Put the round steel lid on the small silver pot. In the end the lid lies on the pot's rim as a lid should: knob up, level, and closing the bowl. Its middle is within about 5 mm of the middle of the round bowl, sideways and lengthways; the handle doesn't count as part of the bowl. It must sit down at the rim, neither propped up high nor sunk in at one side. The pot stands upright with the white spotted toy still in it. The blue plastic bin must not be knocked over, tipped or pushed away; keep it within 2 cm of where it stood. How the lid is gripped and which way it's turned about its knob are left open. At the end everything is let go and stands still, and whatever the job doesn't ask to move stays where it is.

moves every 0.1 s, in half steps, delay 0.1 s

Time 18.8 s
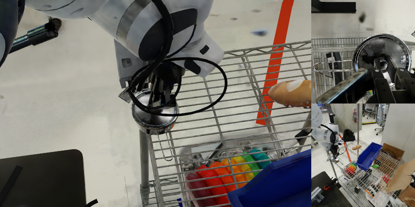C553 R505697394484599499484499599017e455560323

hold
R501500502
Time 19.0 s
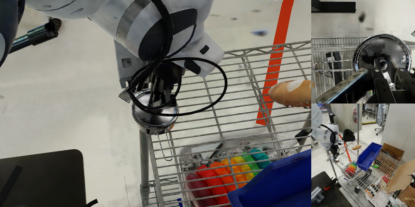C553 R505697394484599499484499599017e455560323

hold
R501502502
R502502503
R502502503
R502502503
R502502503
R502502503
R502502503
R502502503
R502502503
R504502502
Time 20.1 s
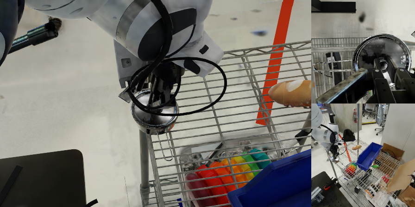C553 R504697394484599498484499599017e455560323

R504502502
R504500502
hold
